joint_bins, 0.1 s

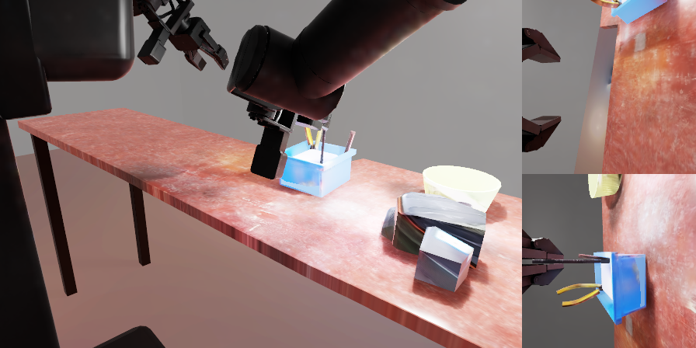R joints -54 -69 120 -127 125 28 54, 335 -171 159, 87 27 -42, -26 96 8, 6. L joints -61 73 -99 -148 -81 12 -78, 335 187 232, 67 5 -74, -18 98 -11, 71. Camera -224 -650 337, 60 71 -37, 76 -65 0

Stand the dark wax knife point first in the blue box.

130 132 128 134 128 131 128 0 128 128 128 128 128 128 128 172
